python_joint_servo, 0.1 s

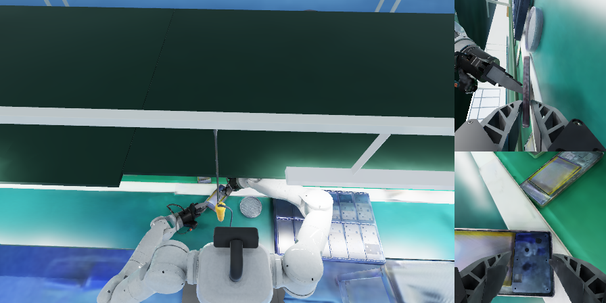R joints -19 -61 -6 -82 81 39 10, 451 50 43, 11 58 -81, 83 -50 -24, 53. L joints -64 43 99 -104 61 -34 9, 354 140 59, 59 -77 -24, -21 14 -97, 8. Camera -121 19 1244, 57 2 -82, 4 -100 0
right.servo_j([-0.325, -1.056, -0.106, -1.439, 1.422, 0.678, 0.172])
right.gripper.move(0.053)
left.servo_j([-1.121, 0.747, 1.720, -1.820, 1.062, -0.598, 0.156])
left.gripper.move(0.008)

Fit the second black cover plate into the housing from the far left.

right.servo_j([-0.324, -1.062, -0.105, -1.408, 1.425, 0.680, 0.217])
left.gripper.move(0.000)
